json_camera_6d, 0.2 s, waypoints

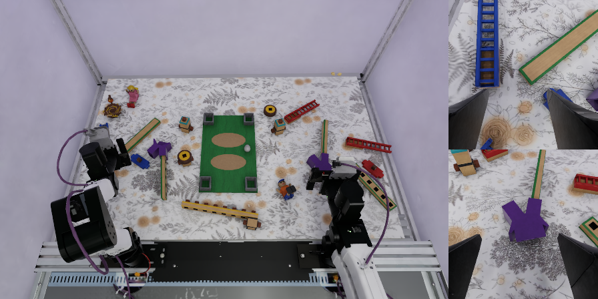R 330 71 937, 4 -73 69, 100 1 -5, 90. L -390 16 1028, -18 -52 84, 97 -22 7, 71. Camera 944, -1 -51 -86
{"right": {"position": [0.330, 0.071, 0.937], "rotation": [-0.031, -0.686, -0.727, 0.999, 0.005, -0.047], "gripper": 0.090}, "left": {"position": [-0.390, 0.016, 1.028], "rotation": [-0.142, -0.828, -0.543, 0.973, -0.216, 0.075], "gripper": 0.071}}

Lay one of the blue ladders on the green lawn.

{"right": {"position": [0.330, 0.070, 0.937], "rotation": [-0.031, -0.686, -0.727, 0.999, 0.005, -0.047], "gripper": 0.090}, "left": {"position": [-0.434, -0.024, 1.038], "rotation": [-0.124, -0.831, -0.542, 0.970, -0.217, 0.112], "gripper": 0.063}}
